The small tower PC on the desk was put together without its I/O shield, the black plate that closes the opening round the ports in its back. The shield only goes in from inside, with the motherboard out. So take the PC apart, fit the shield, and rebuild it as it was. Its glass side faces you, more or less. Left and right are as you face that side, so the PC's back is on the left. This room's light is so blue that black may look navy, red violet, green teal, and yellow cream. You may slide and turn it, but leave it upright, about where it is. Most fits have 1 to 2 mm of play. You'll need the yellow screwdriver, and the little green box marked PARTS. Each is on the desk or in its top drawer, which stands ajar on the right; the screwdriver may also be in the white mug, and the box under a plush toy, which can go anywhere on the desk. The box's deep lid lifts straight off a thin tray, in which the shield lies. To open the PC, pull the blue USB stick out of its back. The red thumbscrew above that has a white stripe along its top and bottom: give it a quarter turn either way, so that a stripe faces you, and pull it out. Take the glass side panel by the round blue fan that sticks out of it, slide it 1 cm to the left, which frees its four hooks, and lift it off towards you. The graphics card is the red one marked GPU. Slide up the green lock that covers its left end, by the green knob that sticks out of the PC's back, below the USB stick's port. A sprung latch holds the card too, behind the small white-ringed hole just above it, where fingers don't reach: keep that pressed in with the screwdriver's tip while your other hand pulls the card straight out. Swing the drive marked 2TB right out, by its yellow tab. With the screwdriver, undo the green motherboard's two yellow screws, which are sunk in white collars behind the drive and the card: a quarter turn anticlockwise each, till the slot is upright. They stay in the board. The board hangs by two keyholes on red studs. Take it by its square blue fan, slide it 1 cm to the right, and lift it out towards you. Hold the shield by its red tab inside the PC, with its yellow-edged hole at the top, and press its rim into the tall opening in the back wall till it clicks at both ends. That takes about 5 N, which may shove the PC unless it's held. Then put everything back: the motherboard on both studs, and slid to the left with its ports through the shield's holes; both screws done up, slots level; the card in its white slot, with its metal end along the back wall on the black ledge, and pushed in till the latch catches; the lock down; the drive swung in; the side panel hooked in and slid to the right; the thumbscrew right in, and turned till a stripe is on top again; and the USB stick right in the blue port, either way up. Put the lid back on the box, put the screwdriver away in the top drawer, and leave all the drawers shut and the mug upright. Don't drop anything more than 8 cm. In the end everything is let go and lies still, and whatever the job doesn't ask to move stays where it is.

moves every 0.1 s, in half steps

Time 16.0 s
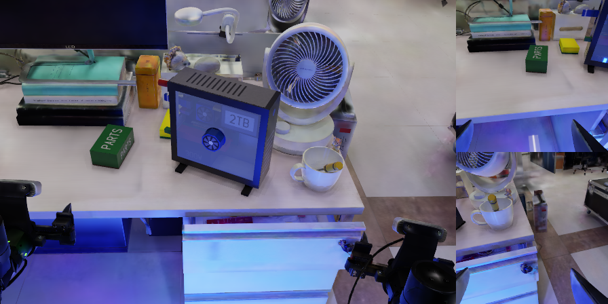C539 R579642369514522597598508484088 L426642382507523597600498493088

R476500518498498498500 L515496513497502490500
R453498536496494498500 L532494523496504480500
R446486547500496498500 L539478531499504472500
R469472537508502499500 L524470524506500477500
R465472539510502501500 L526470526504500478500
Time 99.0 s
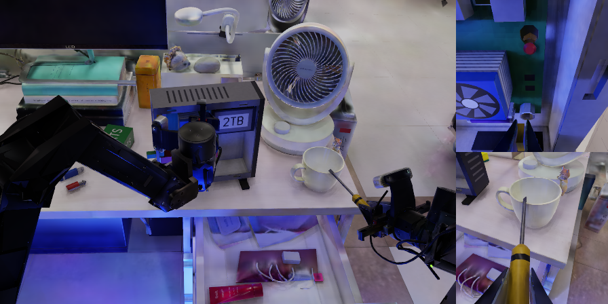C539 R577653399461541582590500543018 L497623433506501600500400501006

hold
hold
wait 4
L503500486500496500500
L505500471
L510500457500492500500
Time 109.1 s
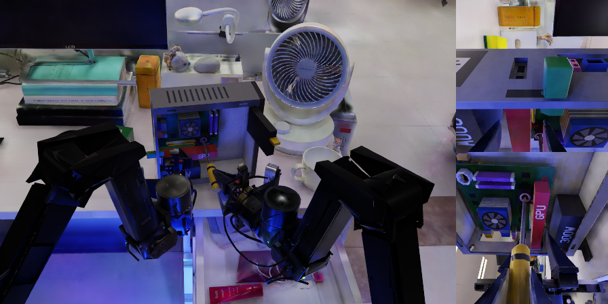C539 R500643410440500580502600501018 L482648429494499600499400499037

R498502504 L501502512
R499502506 L501502514500500502500
R498502504 L503502512
R499502506 L503502506500500504487
R499500508 L504502504500502504487
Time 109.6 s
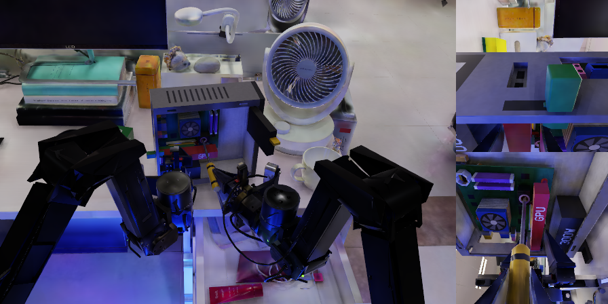C539 R500644411440500580502600501018 L482648431493499600500400499028

R497500508 L504500502500502502493
R495500509 L504498502
R494500505 L504498500500500500475
R496500502 L502498500500500500475
L500502500500500502482
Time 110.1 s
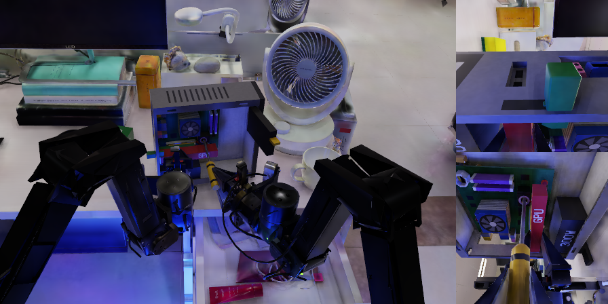C539 R500644411439500579502600501018 L482648431493498600500400498018

L500502502500500502482
L502500500500502500482
hold
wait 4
R500500500 L500500500
hold
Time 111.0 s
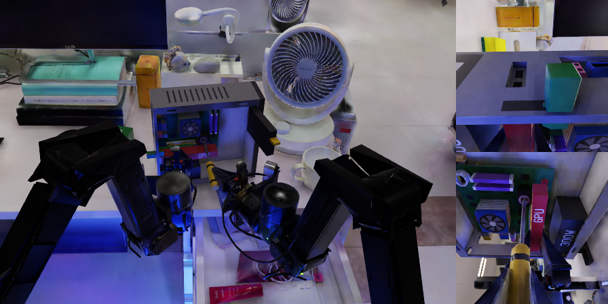C539 R499644411439501579502600501018 L482648431494498600500400498018

hold
hold
hold
L501500494
L503500488500498500490
L501500490
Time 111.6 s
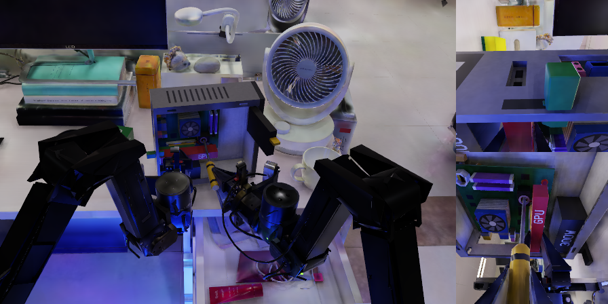C539 R499644411439501579503600501018 L482648430494498600500400498018

L503500486
L503500484
L503500486
L499500492
L498500496
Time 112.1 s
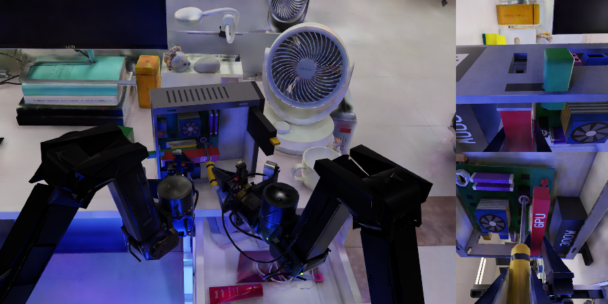C539 R499644411439501579503600501018 L484648428495498600500400498018

L496500496
L496500496
L496500496
L496500498
hold
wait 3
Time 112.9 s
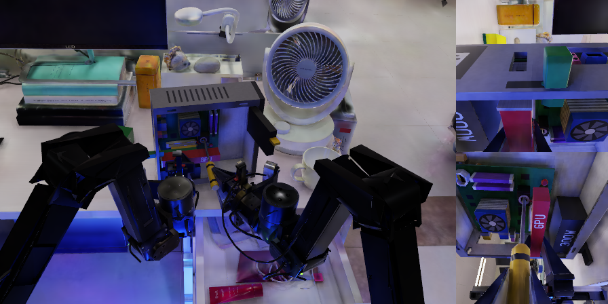C539 R499644411439501579503600501018 L484648428494498600500400498018

R504500484 L504500476
R509500465 L510500451
R514498459 L514500430498500502490
R514494461502500500490 L511498427498500504490
R511484463506498499490 L506498431498500504490
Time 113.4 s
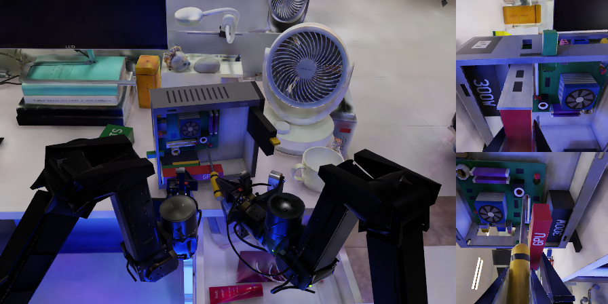C539 R502645404440503580504600499018 L485650414494500600503400500018

R519480466507498491490 L473496452499500510490
R527480469511498485490 L445496469498500518490
R533484471510498479490 L432498478496500522490
R520494480507496485490 L461494488499502514490
R518492478506496483490 L461492496499504516490
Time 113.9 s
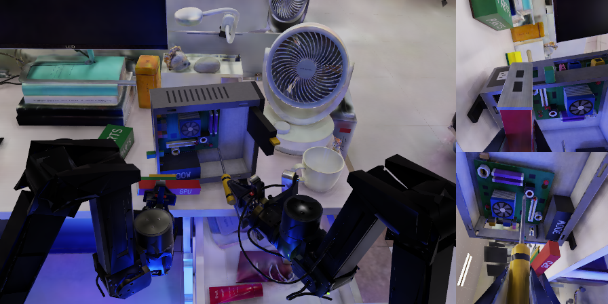C539 R508641399440506580515599504018 L473651407492504600518402505018

R526490474506496479490 L448494499498506522490
R532486473508496479490 L438494500496504524490
R518496482507496485490 L438492506496504526490
R503504490503496494490 L439488514497506528490
R497502494 L443488517496506526490
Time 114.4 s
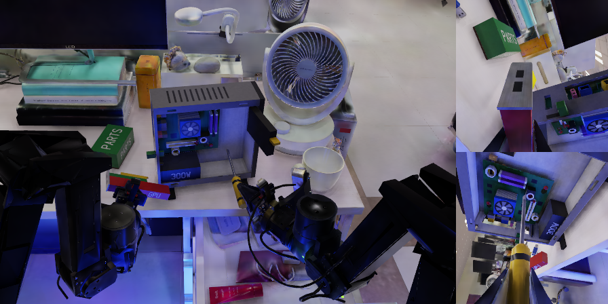C539 R512640396441510580526596508018 L457651408491507599537408510018

R497500494 L448486523496508526490
R497500494 L446488529495508531490
R497498494 L447488531497508530490
R498496496 L449486535497508530490
L449484539497508530490
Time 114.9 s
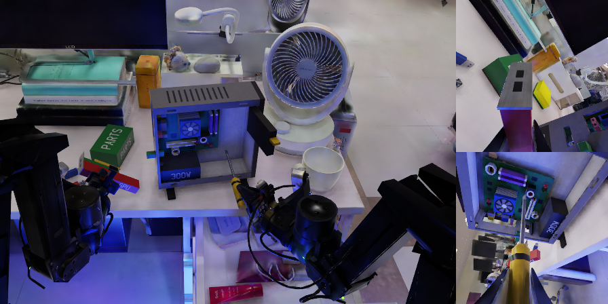C539 R512640395440509579526596508018 L442649414491510599556419513018

L450482543497508530490
L452484545495508531490
L452482547495510531490
L450482549497510530490
L473488533498508520490
